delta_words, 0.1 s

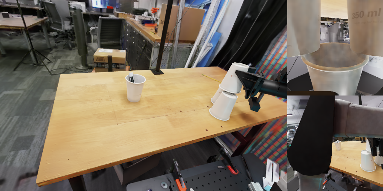R 416 189 537, -88 6 47, -47 -2 -88, 63. Camera 393, 6 56 83, 99 -11 0

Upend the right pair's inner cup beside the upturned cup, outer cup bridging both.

R right 2 down 2 away 1 tipaway 0 close 2
